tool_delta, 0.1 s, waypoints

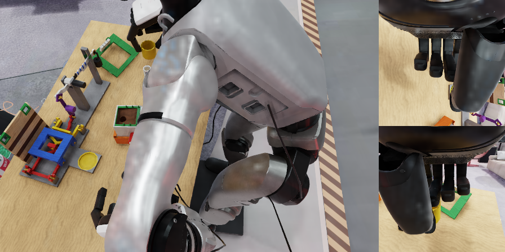R -125 625 632, -4 99 -16, -97 -8 -25, 43, tips 6 82 206, -10 177 199, -14 79 131, -32 79 122, -51 87 115. L -162 601 191, -41 7 91, 79 -48 39, 54, tips -54 -81 191, -71 -187 184, -50 -79 119, -66 -78 108, -83 -83 96. Camera 879, 0 87 49, 100 0 0

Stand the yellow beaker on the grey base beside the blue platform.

R501498501500499498484t500500500i500500500m500500500r500500500 L500499500500500501508t500499500i500501500m500500500
